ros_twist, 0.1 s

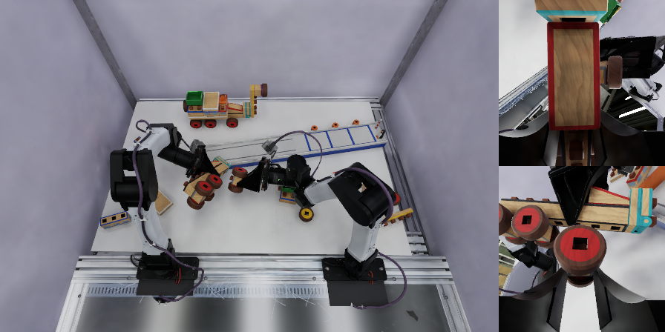R 259 60 137, 19 98 -4, 71 -16 -68, 31. L 272 156 142, -16 -86 -49, 43 -50 75, 31. Camera -173 15 960, 51 2 -86, 1 -100 -2

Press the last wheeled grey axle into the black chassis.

right_twist: {linear: {x: 0.000, y: 0.000, z: 0.000}, angular: {x: 0.00, y: 0.00, z: 0.00}}
right_gripper: {position: 0.000}
left_twist: {linear: {x: -0.083, y: -0.054, z: -0.021}, angular: {x: 0.09, y: 0.03, z: -0.08}}
left_gripper: {position: 0.000}
